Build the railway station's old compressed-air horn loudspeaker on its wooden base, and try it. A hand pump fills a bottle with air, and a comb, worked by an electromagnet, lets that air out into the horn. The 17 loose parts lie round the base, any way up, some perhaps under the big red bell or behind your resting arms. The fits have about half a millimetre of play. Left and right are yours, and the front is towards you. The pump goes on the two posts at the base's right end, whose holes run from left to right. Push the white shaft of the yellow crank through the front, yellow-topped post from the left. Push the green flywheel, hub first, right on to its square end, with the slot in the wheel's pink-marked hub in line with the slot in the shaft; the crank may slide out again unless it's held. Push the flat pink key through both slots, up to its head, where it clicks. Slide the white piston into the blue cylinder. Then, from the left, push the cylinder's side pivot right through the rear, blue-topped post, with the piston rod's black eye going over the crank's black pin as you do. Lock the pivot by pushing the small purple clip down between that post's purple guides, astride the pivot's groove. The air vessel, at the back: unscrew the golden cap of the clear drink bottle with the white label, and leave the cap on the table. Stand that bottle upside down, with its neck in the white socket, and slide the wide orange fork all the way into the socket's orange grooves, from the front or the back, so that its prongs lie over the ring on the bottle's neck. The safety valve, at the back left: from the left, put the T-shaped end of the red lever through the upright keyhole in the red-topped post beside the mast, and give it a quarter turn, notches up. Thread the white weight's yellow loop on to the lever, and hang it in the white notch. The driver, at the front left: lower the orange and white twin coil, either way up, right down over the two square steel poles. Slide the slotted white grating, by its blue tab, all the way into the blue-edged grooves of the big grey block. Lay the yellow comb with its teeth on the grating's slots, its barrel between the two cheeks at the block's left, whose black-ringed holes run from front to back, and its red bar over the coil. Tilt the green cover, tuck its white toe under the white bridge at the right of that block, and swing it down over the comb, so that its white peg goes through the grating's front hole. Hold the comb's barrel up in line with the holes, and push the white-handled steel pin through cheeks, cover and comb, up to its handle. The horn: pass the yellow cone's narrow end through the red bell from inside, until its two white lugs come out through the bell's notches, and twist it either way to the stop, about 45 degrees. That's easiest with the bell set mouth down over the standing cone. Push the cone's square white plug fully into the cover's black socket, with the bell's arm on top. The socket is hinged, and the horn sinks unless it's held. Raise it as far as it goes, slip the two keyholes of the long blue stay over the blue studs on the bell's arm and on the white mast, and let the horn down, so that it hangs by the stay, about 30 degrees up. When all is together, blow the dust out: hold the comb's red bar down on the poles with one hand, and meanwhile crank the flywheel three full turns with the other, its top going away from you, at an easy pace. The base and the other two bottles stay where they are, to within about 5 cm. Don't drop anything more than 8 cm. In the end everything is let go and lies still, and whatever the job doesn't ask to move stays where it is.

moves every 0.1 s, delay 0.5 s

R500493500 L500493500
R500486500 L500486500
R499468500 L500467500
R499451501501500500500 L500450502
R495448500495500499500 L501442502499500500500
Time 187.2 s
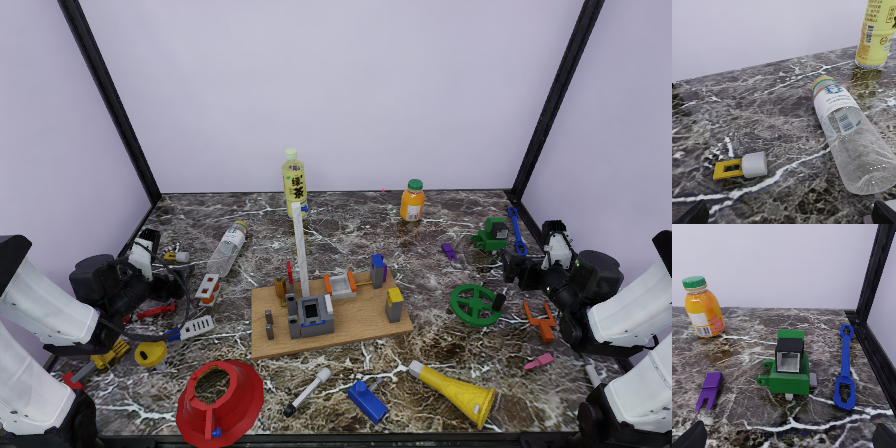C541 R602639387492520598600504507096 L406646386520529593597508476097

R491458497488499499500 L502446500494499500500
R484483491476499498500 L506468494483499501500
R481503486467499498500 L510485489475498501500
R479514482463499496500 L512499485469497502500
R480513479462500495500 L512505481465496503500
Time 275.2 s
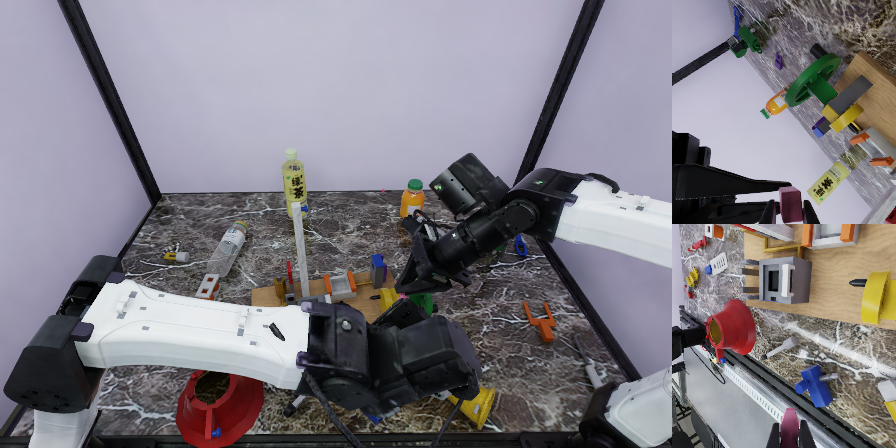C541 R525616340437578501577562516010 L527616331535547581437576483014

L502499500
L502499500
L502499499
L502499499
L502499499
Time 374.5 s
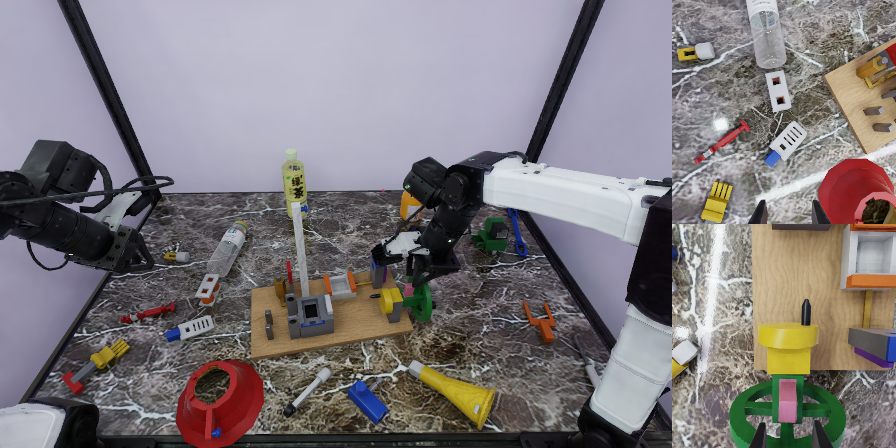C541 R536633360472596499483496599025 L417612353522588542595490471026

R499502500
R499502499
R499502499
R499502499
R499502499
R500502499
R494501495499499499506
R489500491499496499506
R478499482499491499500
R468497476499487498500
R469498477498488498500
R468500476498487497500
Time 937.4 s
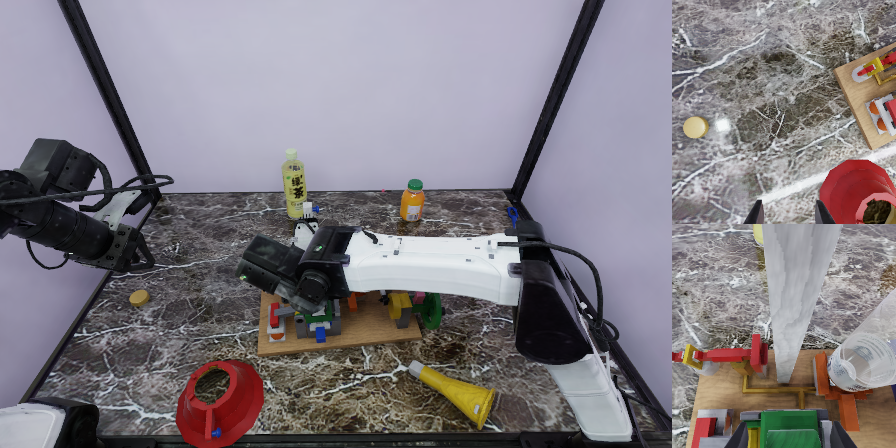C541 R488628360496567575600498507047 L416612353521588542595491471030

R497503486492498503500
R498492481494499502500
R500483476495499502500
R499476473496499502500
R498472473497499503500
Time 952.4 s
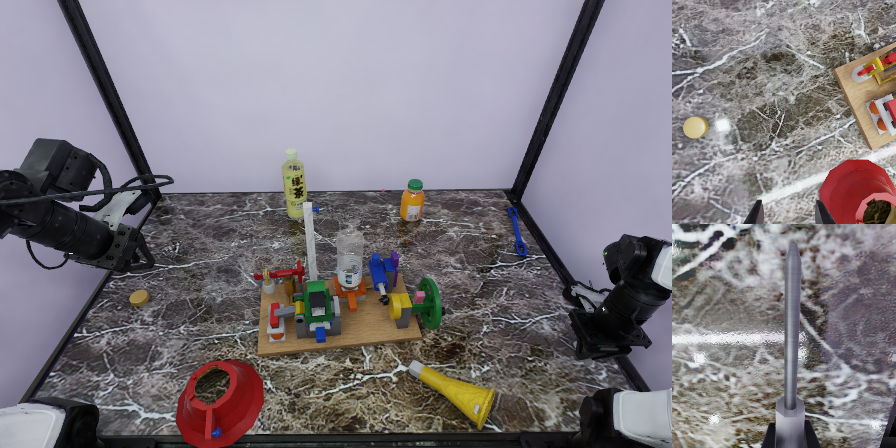C541 R612654332497600499600502495014 L416612353521588542595491471030

R482488542504501496490
R487489534504501496490
R488493534505502496490
R487496535505502496490
R482499544505500496490
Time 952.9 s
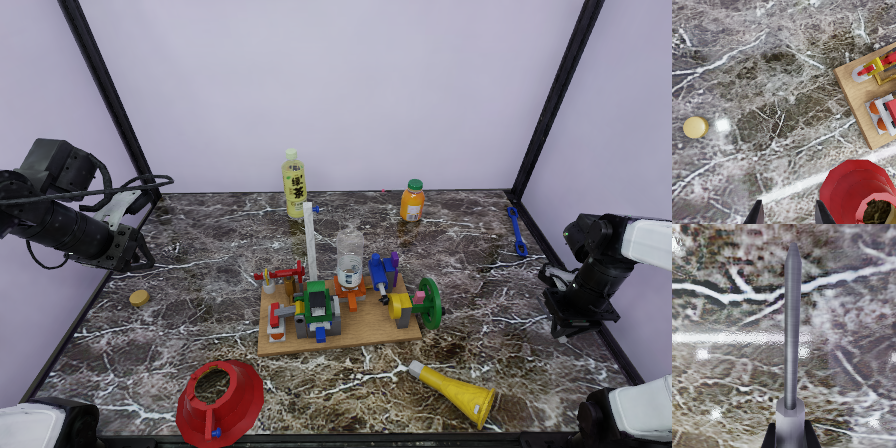C541 R604651342497600496600503497014 L416612353521588542595491471030

R487498537506500496490
R488500539507501497490
R487501540508501497490
R482503548508500497490
R485503540507500497490
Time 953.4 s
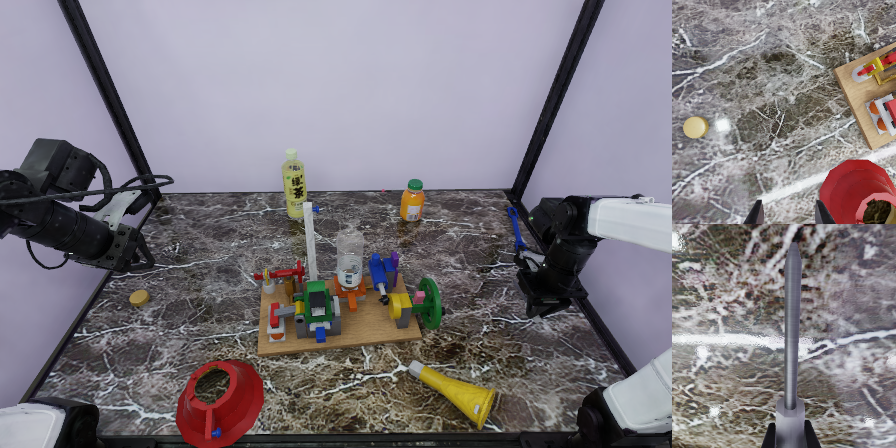C541 R596651352497600495600503500014 L416612353521588542595491471030

R485503540508500497490
R487501539508500497490
R485501541508500497490
R485501538508499497490
R492498529507500497490
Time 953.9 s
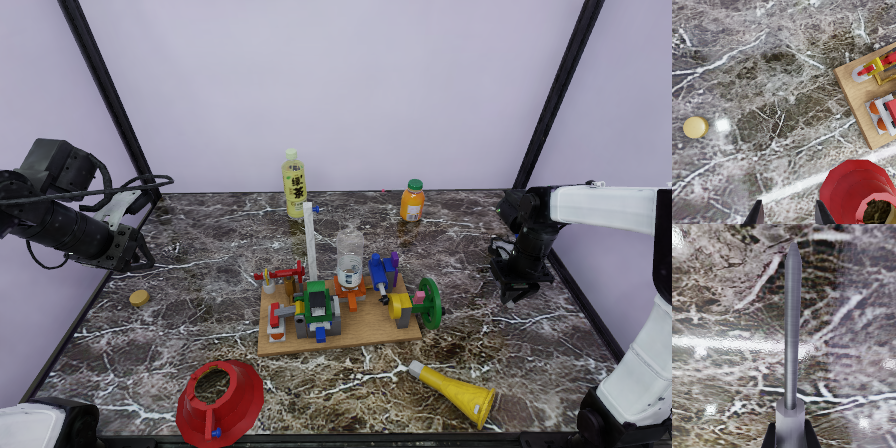C541 R588655364498600494600502503014 L416612353521588542595491471030

R496498526507501497490
R497498524507501497490
R497500523507501497490
R497500522507501497490
R497498522507501497490
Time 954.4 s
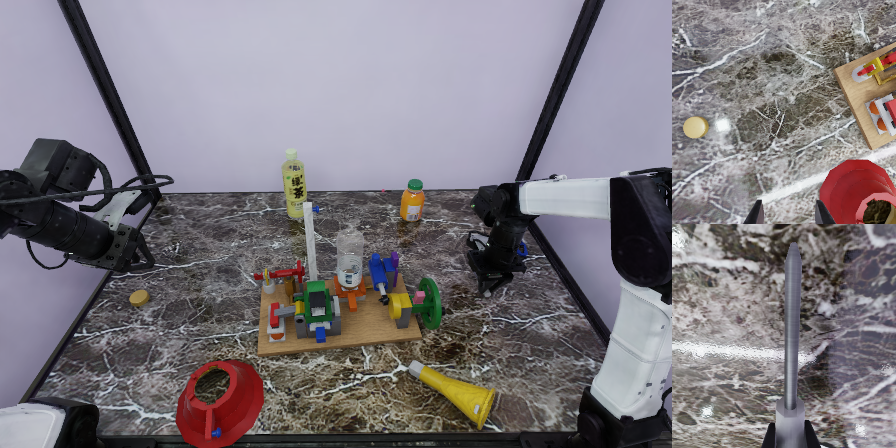C541 R581659374498600495600502507014 L416612353521588542595491471030

R498497523508501497490
R499495521508501497490
R500497518507501497490
R501499517507501497490
R502498517507501497490
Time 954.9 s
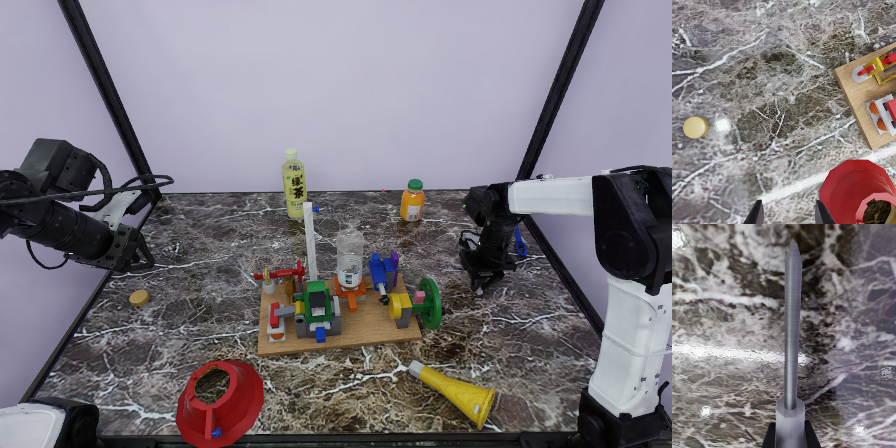C541 R579661377498600494600502507014 L416612353521588542595491471030

R502496516507501497490
R502494515507501497490
R503494514507501497490
R503494514507501497490
R503494514507501497490
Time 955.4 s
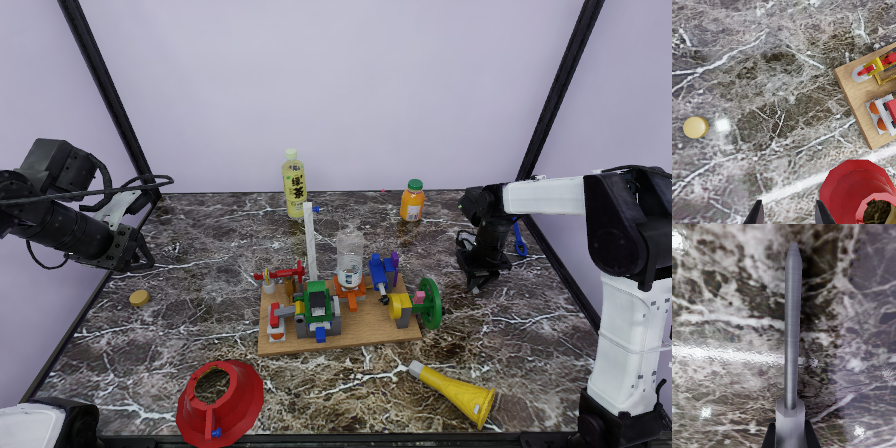C541 R578663379498600495600502507014 L416612353521588542595491471030

R503494512506501497490
R502494510505501498490
R502495507504500498490
R502496504
R502497502
R501497500
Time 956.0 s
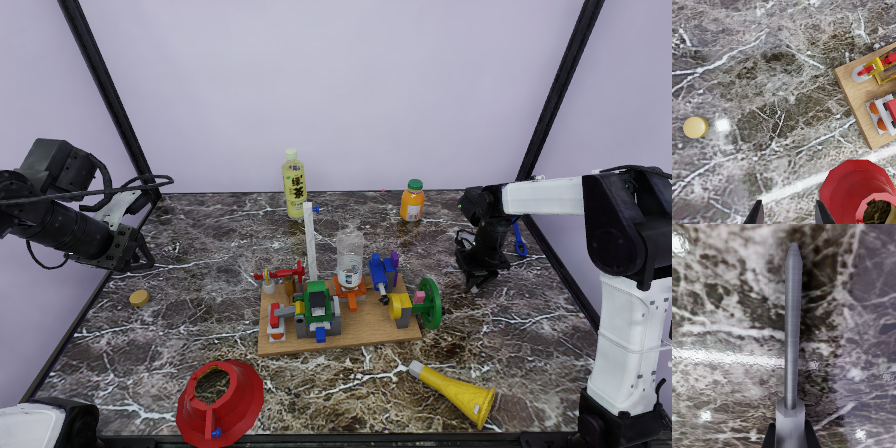C541 R578663380498600497600502507014 L416612353521588542595491471030

R500497500
R500497500
R500497500
R500497500
R500497500
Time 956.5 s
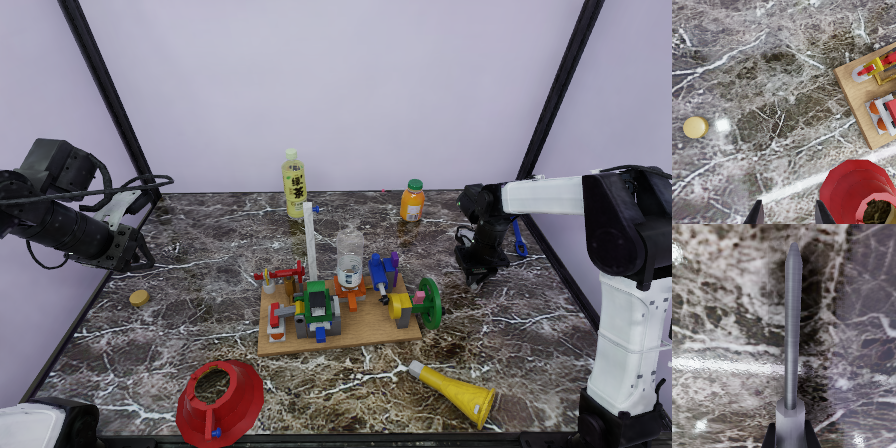C541 R578663382500600500600500506014 L416612353521588542595491471030

R500497500
R500498499
hold
hold
hold
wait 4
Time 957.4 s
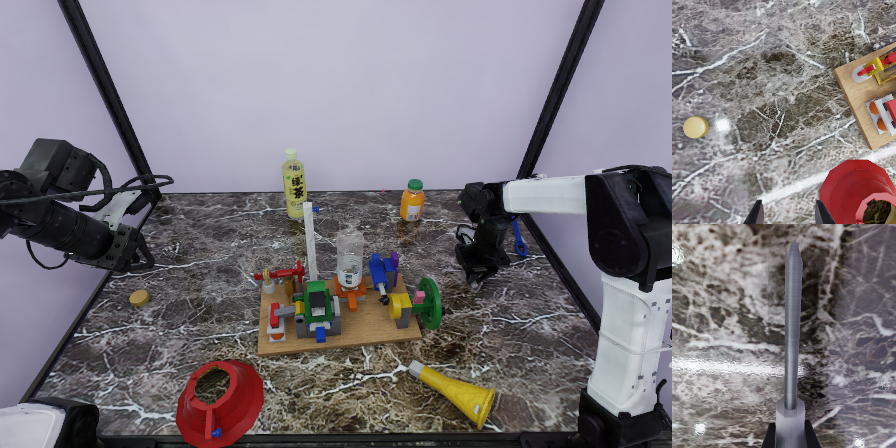C541 R578662382500600501600500506014 L416612353521588542595491471030

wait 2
R500502499
R500503499
R500505499
R500507499
R500508499
R500509499
R500508498
R501508498
R501507498
R501507498
R500507498
R500506498
R500506499
